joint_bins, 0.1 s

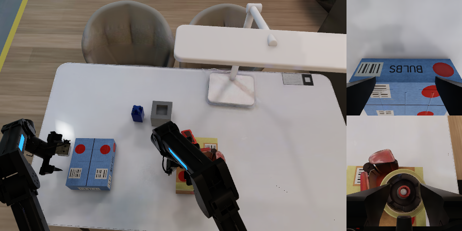R joints 33 149 119 -84 32 -49, 380 -113 176, -4 -62 -78, -100 1 4, 46. L joints 29 161 126 -65 20 121, 427 433 88, -1 -35 -94, 100 0 -1, 83. Camera 67 -26 1104, 49 2 -87, 3 -100 -1

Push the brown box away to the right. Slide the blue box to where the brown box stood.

128 128 129 128 128 128 141 128 128 128 128 128 128 255
